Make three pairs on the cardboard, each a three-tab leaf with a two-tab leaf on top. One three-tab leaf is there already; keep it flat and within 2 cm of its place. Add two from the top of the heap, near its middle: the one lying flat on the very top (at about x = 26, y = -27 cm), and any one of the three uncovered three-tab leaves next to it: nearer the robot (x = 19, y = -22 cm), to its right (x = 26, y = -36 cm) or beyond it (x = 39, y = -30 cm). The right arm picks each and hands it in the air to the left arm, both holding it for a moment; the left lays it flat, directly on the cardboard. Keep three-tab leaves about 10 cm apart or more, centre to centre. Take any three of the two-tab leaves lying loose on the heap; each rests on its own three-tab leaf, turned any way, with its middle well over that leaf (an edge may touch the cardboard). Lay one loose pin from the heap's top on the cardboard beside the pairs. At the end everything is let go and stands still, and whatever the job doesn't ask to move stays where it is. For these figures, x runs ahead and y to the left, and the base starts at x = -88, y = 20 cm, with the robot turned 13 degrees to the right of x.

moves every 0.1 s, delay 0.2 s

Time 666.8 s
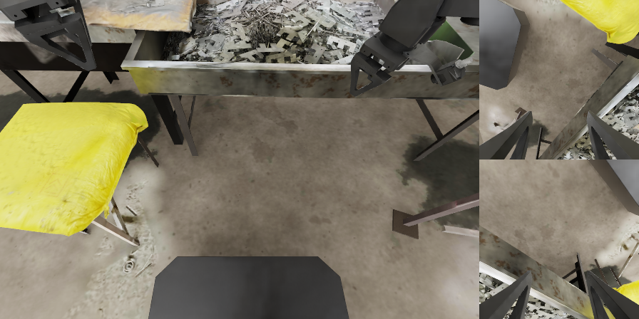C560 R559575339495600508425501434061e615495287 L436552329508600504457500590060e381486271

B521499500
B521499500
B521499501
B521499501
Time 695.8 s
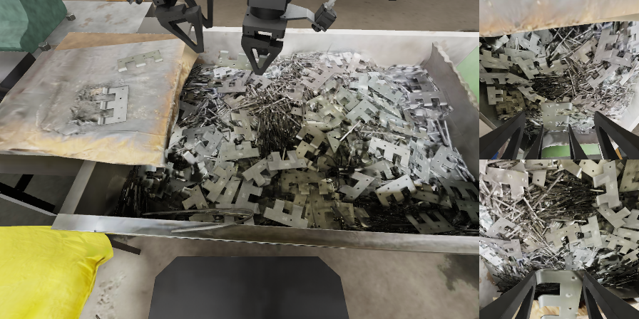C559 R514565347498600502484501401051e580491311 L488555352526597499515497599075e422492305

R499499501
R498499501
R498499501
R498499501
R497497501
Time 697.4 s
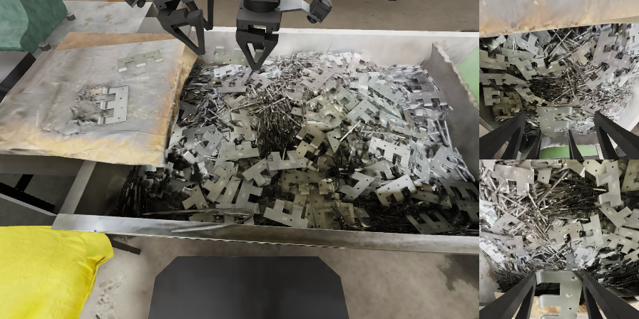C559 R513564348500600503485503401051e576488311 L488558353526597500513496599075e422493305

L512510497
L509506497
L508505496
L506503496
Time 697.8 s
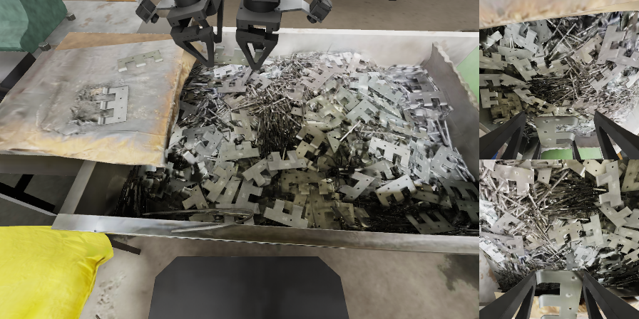C559 R513564348500600503485503401051e576488311 L492563352526596499515497599075e424496307

L504501496
L504499497
L504499497
L504499497500502500462
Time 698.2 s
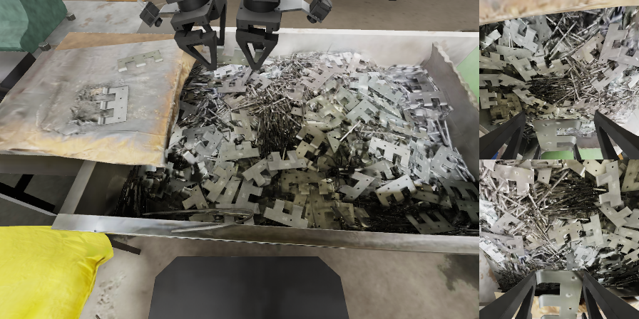C559 R513564348500600503485503401051e576488311 L493564352526596499515497599075e425497308

L503499498500502500462
L502499499500501500476
L501499500500500500487
L501499500500500500487
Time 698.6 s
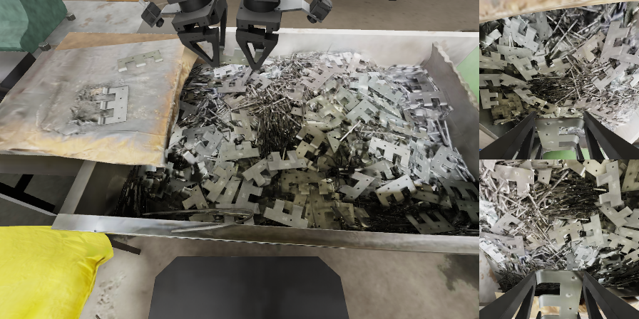C559 R513564348500600503484503401051e576488311 L494564351526596498516497599051e425497308

L501499500500500500487
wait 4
R500499500500499500516
R500499500500499500516
R500500500501500500513
L497499501
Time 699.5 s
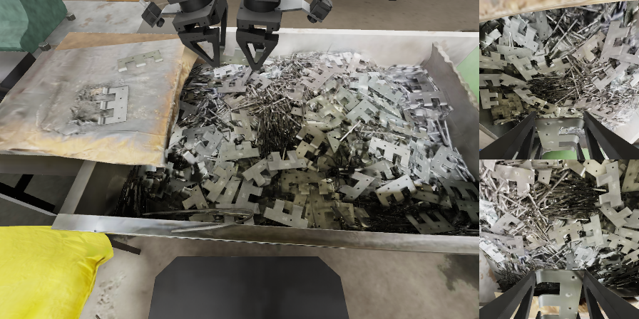C559 R513564348500600503485503401058e576488311 L494564351526596498516497599051e425497308

L497499501
L497499501
L498500500
R510498498
R520496497
R533496494499502500500 L490499500500498500490
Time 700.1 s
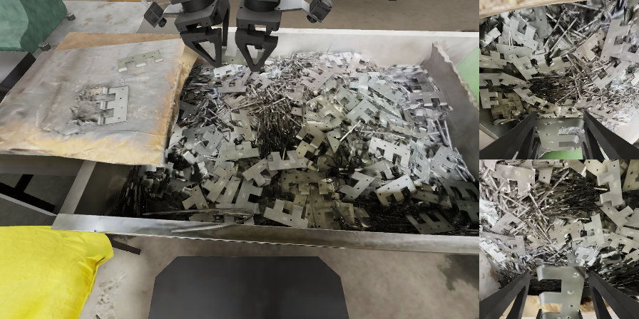C559 R513563348500600504484504401066e577487310 L495564351526596498517497599051e426497308

R545498496499505500500e535491487 L481499500500497500490
R553501495499508501500e544493483 L468500500499494500490
R557502493499511502500 L463500500499492500490
R560505492499514504500 L456499498500491500490
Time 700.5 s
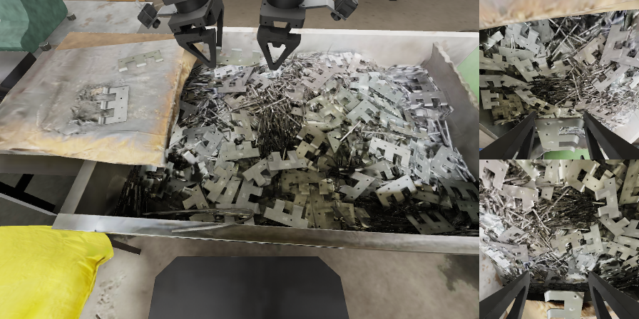C559 R524562347499600504482504402066e586485307 L490564351527596499514497599051e422497306

R562507493499516503500 L451499497500491501490
R556506493499514503500 L443498498500489501490
R548506493499513503500 L439499499500488501490
R539505494499511502500e534512480 L436499498500488501490
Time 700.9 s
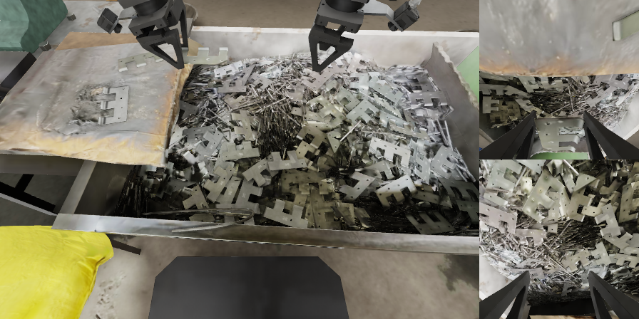C559 R546563346496600505463503407066e604486299 L473565350527596502502498600051e410497299

R534504494499509502500e529512482 L436499498500488501490
R522505495499506503500 L437498498500487501490
R516508494499504502500 L435498500501486501490
R508507494499502502500 L434499501501486501490
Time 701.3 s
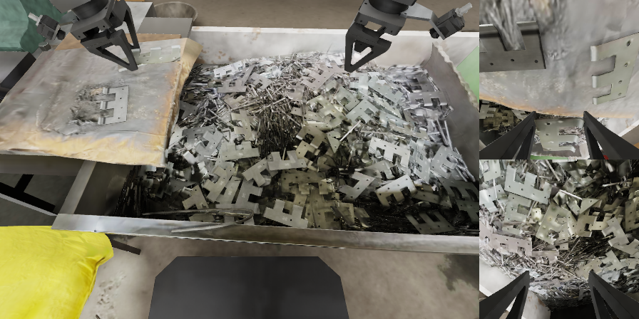C559 R560563346494600506450503413066e615488292 L450565349526596505486498599051e396498288

R505507493 L431499502500486502490
R503507494 L434499503500486502490
R503507495 L438498504501486501490
R503507495 L446505503501488501490
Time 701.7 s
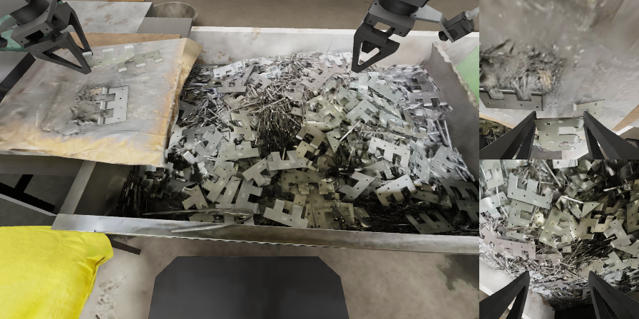C559 R563563346494600507448503415066e618488290 L426565347524597509471499596051e388498278

R502504496 L453512502500489501490
L469519500499493501490
L480526499499495501490
L490521499499497500490
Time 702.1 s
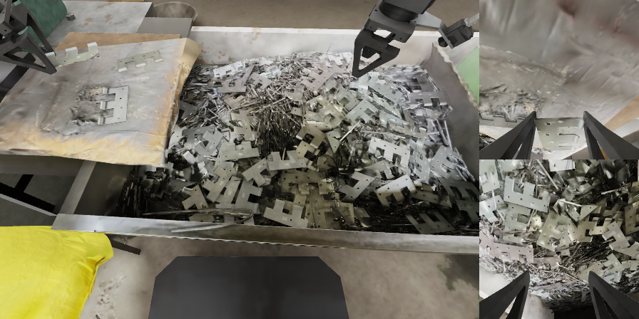C559 R563565345493600505448501415066e618489290 L409567348522597513459497591051e384500274

L492513500
L493505502
L494502502
L494500502
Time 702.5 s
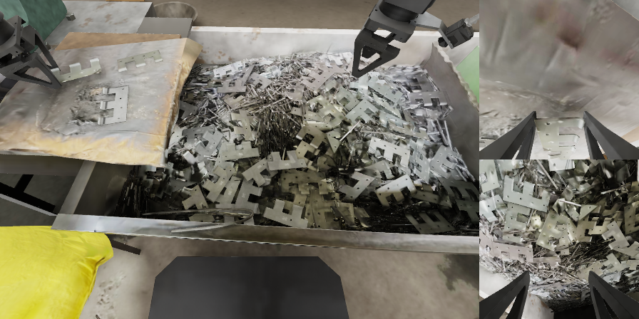C559 R563565345493600505448501415066e619490290 L407574347522597512458498591051e384503274

L494500502
L494500502
L496500501
L498500500
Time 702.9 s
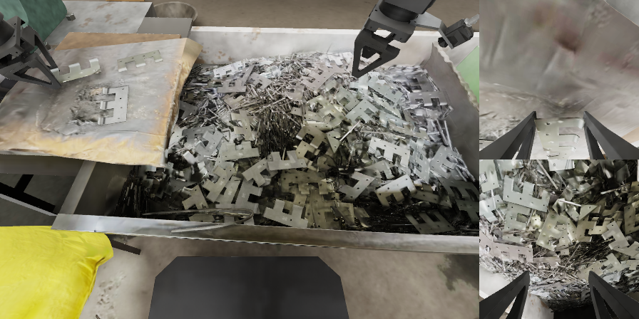C559 R563565344493600505448501415066e619490290 L406574348521597513457498590051e384503274

hold
hold
L499500500500500500514
L499500500500500500512
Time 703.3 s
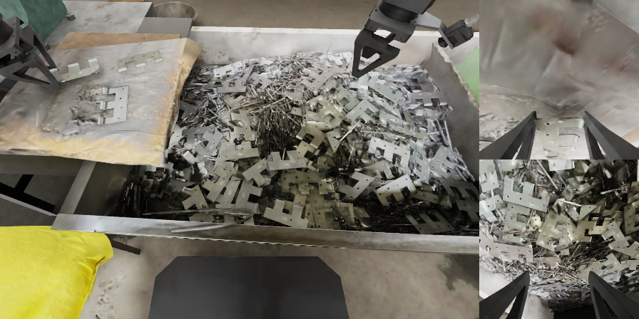C559 R563565344493600505448501415066e619490290 L405574348521597513456498590051e384503274

L499499500500500500509
hold
hold
hold
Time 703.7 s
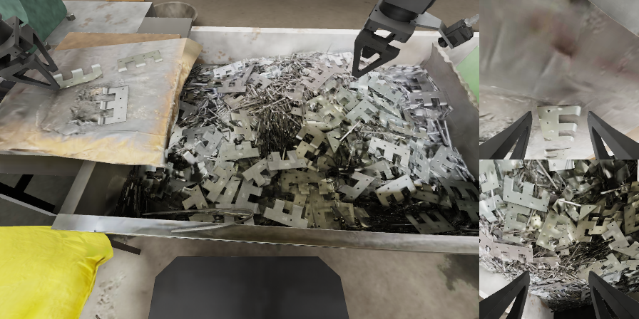C559 R563565344493600505448501415066e619490290 L405574348521597513456498590061e384503274

L501490499
L502481499
L513472498
L522470496501501501500
L541483488499505502500
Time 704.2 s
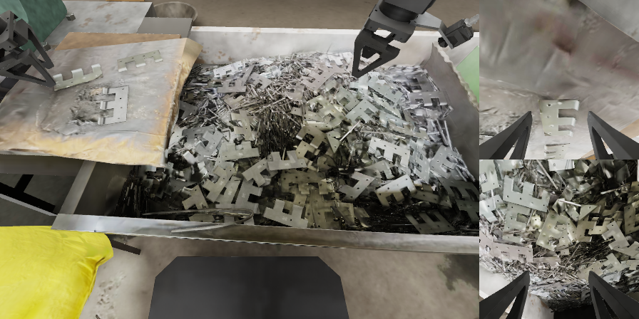C559 R563565344493600505448501415066e619490290 L405572348521597512455498590061e384502274

L555493484499506502500
L565499479498508502500
L572498477497509502500
L574498477498509503500
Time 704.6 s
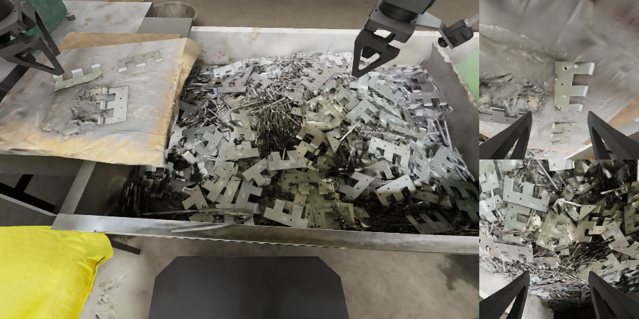C559 R563565344493600505448501415066e619490290 L417564346517598514453496588061e384498272

L577499477498510503500
L575499475497509503500
L572499476497508504500
L571498475498509503500
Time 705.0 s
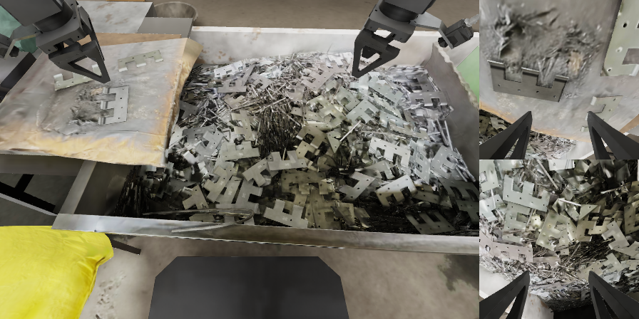C559 R563565344493600505448501415066e619490290 L442564340513598511457496590061e388496278

L570499475498509503500
L568502475497508504500
L568506475497508505500
L566514475497509505500
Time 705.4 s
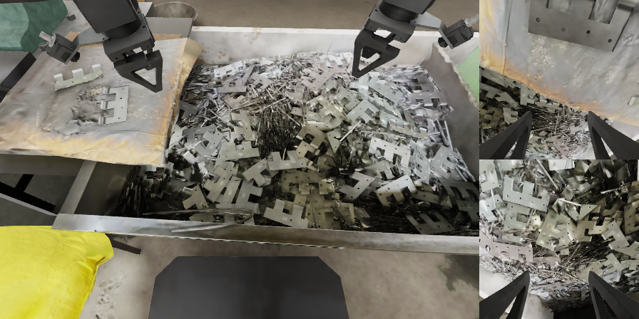C559 R563565344493600505448501415066e619490290 L467565334509599508461496592061e400493290

L563521475497509505500e562495535
L559530475496509506500e566500533
L553535477496509508500
L553535480496507507500
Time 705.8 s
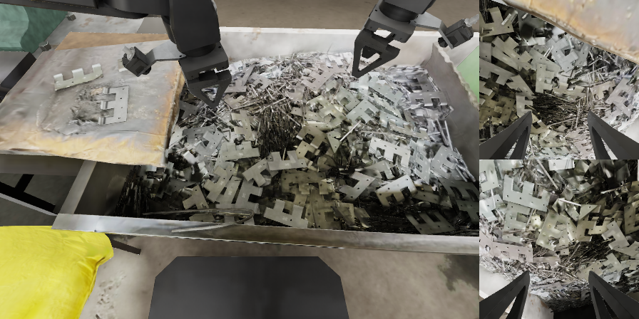C559 R563565344493600505448501415066e619490290 L493570328503600506468495595061e421492304

L552536483496505508500
L552529485497506508500
L550525486497505507500e569510507
L534530490498503505500e552514504
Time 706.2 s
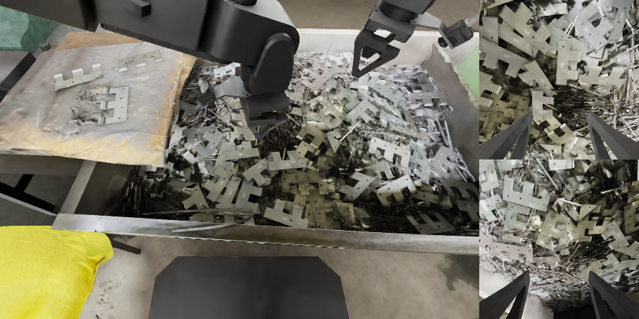C559 R563565344493600505448501415066e619490290 L514583321494600502478497598061e447498314

L519535497500502504500
L504536498499500503500
L498532500
L498521499
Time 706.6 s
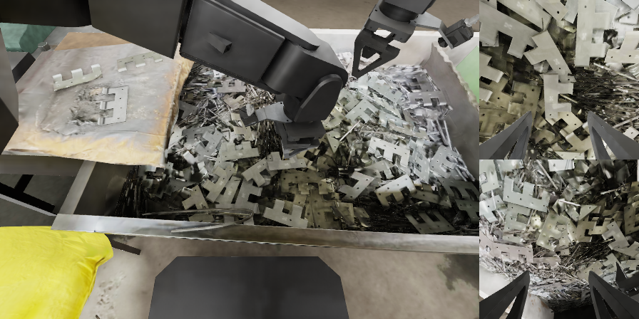C559 R563565344493600505448501415066e619490290 L527594317489599499482499598061e465504316

L499516497e499518501
L500508498e498513501
L502504496
L501498500
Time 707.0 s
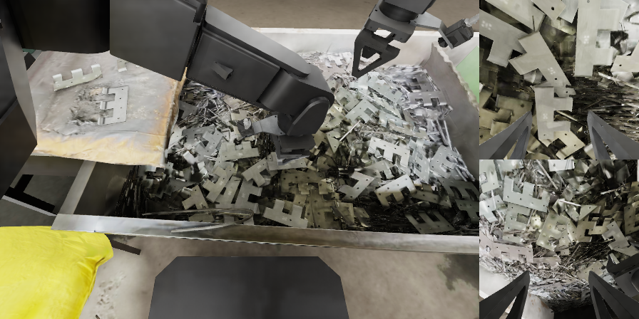C559 R563565344493600505448501415066e619490290 L526603317487599500483498598061e467511316

L501497501
L501497501
L501497501
L501498501
hold
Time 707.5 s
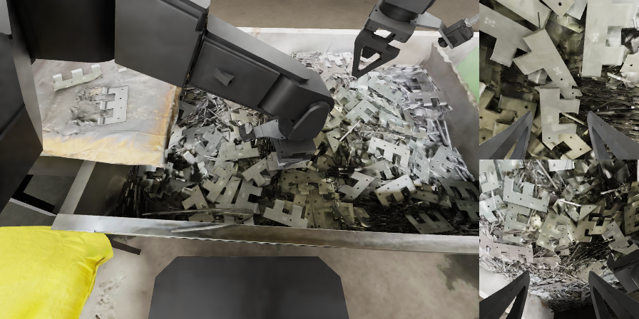C559 R563565344493600505448501415066e619490290 L526604316487599499483499598061e466513316

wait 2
L499504499501501498500
L498509498502502497500
L496513495501502498500
L493515494e491519501
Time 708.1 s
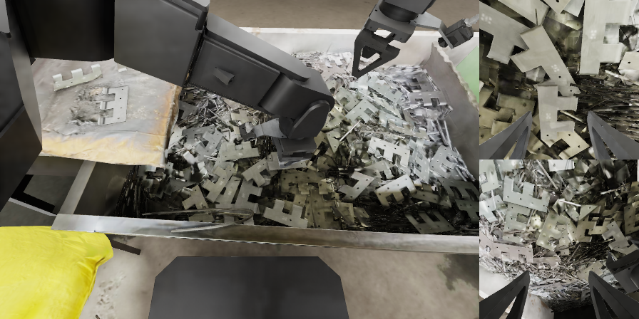C559 R563565344493600505448501415066e619490290 L527603318489599501483497599061e466513316

L493515492e492521501
L497513491
L499505496
L499503496
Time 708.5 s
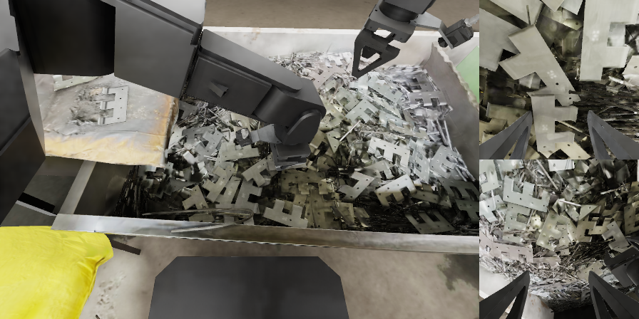C559 R563565344493600505448501415066e619490290 L526608317491600502484496599061e464518317

L499504495
L499503495
L499503495
L499503495
L499503497
L498501499
L498501499
